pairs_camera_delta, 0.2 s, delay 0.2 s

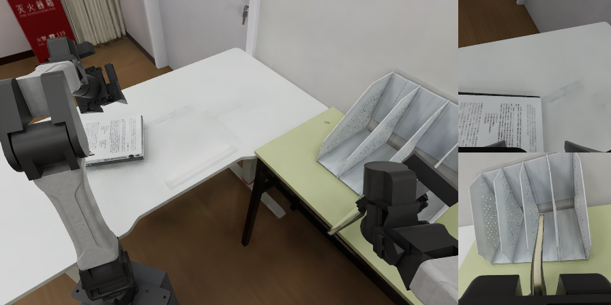R 307 103 610, 55 -21 81, 66 71 -26, 8. L -336 -135 847, 7 -9 99, 95 -30 -10, 74. Camera 716, 2 -66 -75

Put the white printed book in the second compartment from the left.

R: position x=+35 y=+1 z=-28 rotation rx=-2.3 ry=+9.9 rz=-4.7 grip=-8 | L: position x=-53 y=+20 z=+35 rotation rx=-5.6 ry=-9.2 rz=+5.5
